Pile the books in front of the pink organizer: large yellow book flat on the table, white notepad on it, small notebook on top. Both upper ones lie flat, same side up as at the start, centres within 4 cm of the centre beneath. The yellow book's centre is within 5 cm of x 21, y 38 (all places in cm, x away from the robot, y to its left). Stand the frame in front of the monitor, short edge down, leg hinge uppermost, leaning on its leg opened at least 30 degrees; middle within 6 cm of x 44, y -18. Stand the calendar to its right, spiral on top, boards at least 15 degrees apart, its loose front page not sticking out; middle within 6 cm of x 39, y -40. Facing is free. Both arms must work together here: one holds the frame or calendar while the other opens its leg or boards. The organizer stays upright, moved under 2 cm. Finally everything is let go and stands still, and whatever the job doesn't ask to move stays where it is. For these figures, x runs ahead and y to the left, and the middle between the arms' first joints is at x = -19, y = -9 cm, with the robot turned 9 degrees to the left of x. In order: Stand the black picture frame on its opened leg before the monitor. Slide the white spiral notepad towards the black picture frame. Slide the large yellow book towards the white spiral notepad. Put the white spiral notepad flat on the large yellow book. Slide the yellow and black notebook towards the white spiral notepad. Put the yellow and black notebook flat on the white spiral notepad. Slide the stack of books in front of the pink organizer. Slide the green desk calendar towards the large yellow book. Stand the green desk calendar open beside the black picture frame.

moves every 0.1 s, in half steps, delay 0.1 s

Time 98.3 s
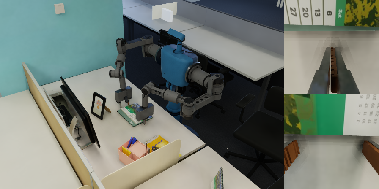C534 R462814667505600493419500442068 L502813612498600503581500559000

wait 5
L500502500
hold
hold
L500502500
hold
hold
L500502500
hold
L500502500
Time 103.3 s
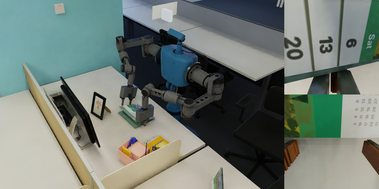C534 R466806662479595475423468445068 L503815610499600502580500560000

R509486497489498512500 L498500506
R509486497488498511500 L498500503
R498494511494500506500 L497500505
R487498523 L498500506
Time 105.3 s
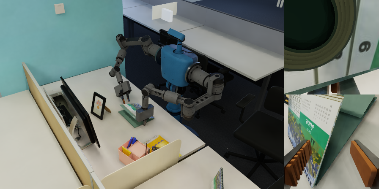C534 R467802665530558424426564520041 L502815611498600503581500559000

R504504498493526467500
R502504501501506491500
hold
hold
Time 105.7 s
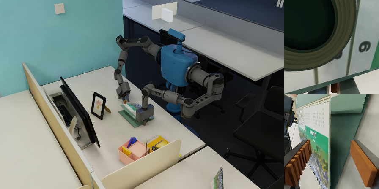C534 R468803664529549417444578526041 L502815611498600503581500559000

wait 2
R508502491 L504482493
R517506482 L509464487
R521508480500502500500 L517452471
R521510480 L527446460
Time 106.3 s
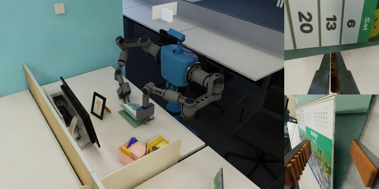C534 R469804662528549417444578527041 L504810610498600504581500559000

R518506481 L532442452
R516502484 L537436445
R508498491500500500486 L527456456
R501498498500500500486 L517478471
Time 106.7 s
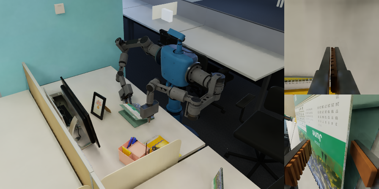C534 R473805658528549417444578527037 L511798600498600504581500559000

R500498500500500500482 L515484478
R500496500500500500485 L513484477
R500482500500500500489 L515482478
R500470500500500500490 L516482477
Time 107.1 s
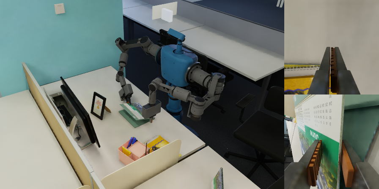C534 R473804658528549417445579528017 L514794595498600504581500559000

R498464499499500502484 L516484477
R499458497499500502485 L515484478
R504446493500500500486 L515484478
R507436490500500500487 L515484478
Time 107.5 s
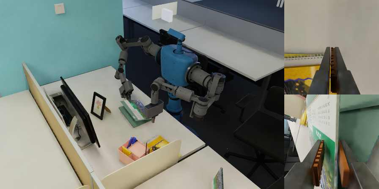C534 R474795658528548417445579527013 L517790590498600504581500559000

R505434489499500502488 L516482477
R506434487499498502490 L516482477
R508434488499498502492 L515484478
R508432488499500504493 L515484478
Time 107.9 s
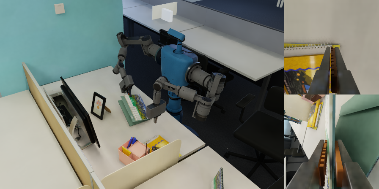C534 R475781655528548417446579528006 L521787586498600504581500559000

R504462493499498504495 L508490488
R499490497499498502495 L502498497
R500500500500500500495
hold
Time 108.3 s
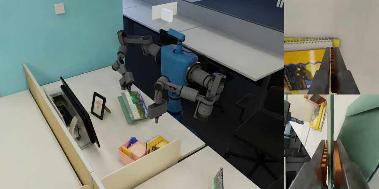C534 R476774654528549417444578527005 L522785583498600504580500559000

hold
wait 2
R492472487494496520495 L500500500500500500514
R482446476489490541495 L500500500500500500506
R480440472489488548495
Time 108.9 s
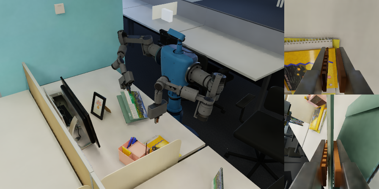C534 R474771653524549416435572524005 L522785583498600504580500559007

R482442473490488551495
R483444474490490551495 L500500500500500500506
R481446475491490549495 L500500500500500500507
R480448477493490550495 L500500500500500500505
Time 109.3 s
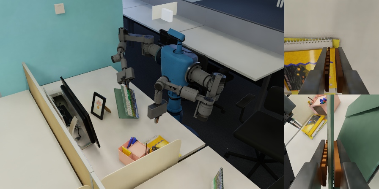C534 R470758647513550414411545513005 L522785583498600504580500559007

R484448477494492552495
R483452479495492550495
R479454481497492551495
R480454484497494551495 L500500500500500500506
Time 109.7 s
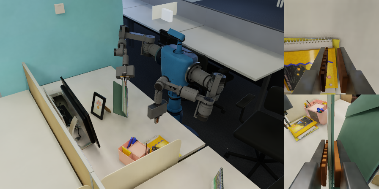C534 R466748642499549413401509505005 L522785583498600504580500559010

R480456484499494552495 L500500500500500500506
R477460487501494552495 L500500500500500500505
R478464490504496551495
R473468497507500551495
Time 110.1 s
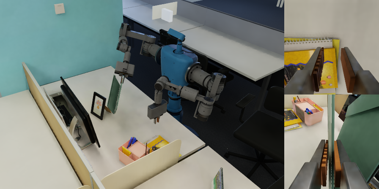C534 R461739639484546413405470501005 L522785583498600504580500559019

R473472501509500552495
R472478505513502549495 L500500500500500500506
R471484512516506547495 L500500500500500500506
R471488519520510545495
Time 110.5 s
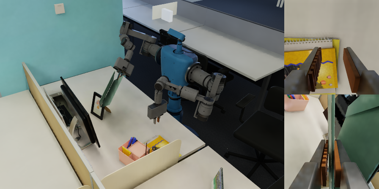C534 R454734640466544417422437499005 L522785583498600504580500559025

R467492524523512544495
R470500530525514541495 L500500500500500500506
R472504534528516538495 L500500500500500500506
R472506539530518537495
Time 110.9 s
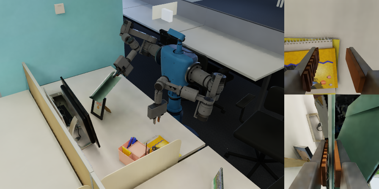C534 R447733646444544430446417491005 L522785583498600504580500559030

R474510543530520537495
R474514545531520536495 L500500500500500500506
R473516547533520534495 L500500500500500500506
R474520550534520532495
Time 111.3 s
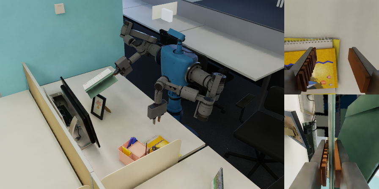C534 R441735656423540450468408476005 L522785583498600504580500559036

R476524554535520531495
R477526552537520527495 L500500500500500500506
R479532553538520526495 L500500500500500500506
R480536554539518524495
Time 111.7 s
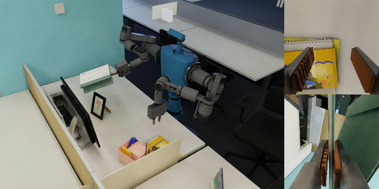C534 R435740668409531474483412455005 L522785583498600504580500559042

R480540554540518522495
R483548554542516516495 L500500500500500500506
R485554550545514511495 L500500500500500500506
R486562549549512506495
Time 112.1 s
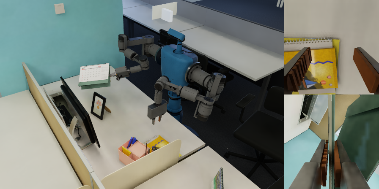C534 R431749680403522494488430430005 L522785583498600504580500559047

R488566547547510505495
R489570545548508504495 L500500500500500500506
R491572542549506502495 L500500500500500500506
R493576539549506499495
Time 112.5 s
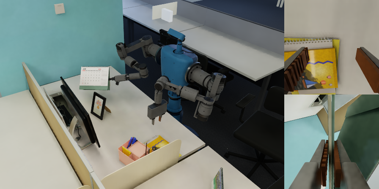C534 R429763689402517508486461409005 L522785583498600504580500559053

R493578536549506499495
R493582532550502497495 L500500500500500500506
R492582526548500496495 L500500500500500500506
R494570520536500497495
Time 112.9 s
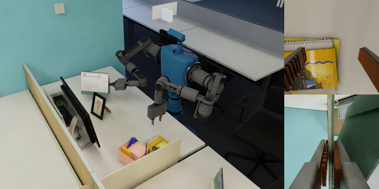C534 R427780697402513517483498402005 L522785583498600504580500559059

R496554514526498498495
R498536506514498500495 L500500500500500500506
R501522503 L500500500500500500506
R500516500
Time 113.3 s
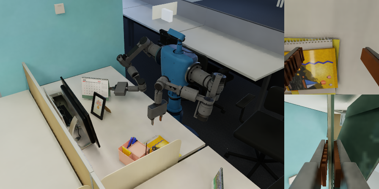C534 R426791699402511518484515402005 L522785583498600504580500559064

R500518500
R500510500
hold
hold
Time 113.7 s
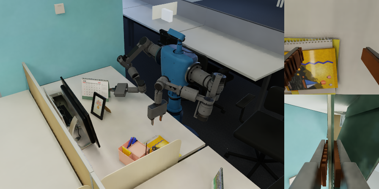C534 R425793699402511518484515402005 L522785583498600504580500559065

hold
R500498500500500500514
R500498500500500500511
hold
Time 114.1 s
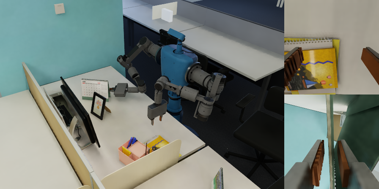C534 R425793699402511518484515402015 L522785583498600504580500559065

hold
hold
hold
R500500500500500500514
R500500500500500500514
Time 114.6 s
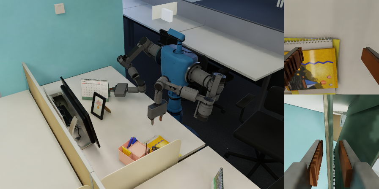C534 R425793699402511518484515402022 L522785583498600504580500559065

R519498496
R539496492
R544496491
R543496490
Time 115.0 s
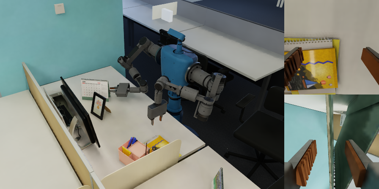C534 R430793699402511518483514402030 L522785583498600504580500559065

R542478499500500500515
R540458505500500500515
R538444511498500499526
R538434516498500499523
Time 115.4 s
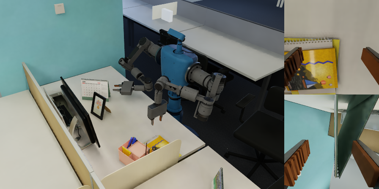C534 R440787699402511519483515403054 L522785583498600504580500559065

R520462509500500500505
R503492502
hold
hold
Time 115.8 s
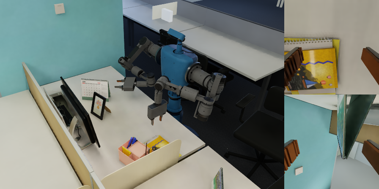C534 R443780700402511518483514402068 L522785583498600504580500559065

hold
hold
hold
hold
